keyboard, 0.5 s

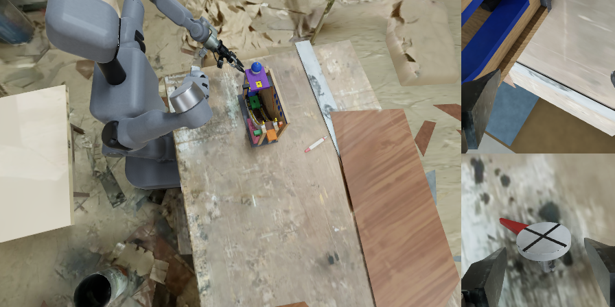R -241 1047 628, -34 90 29, 94 33 6, 60. L 78 963 747, 76 58 -29, -5 50 86, 79. Camera 1088, 1 96 26, 100 -1 0

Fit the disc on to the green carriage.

R> a5 f13 w5
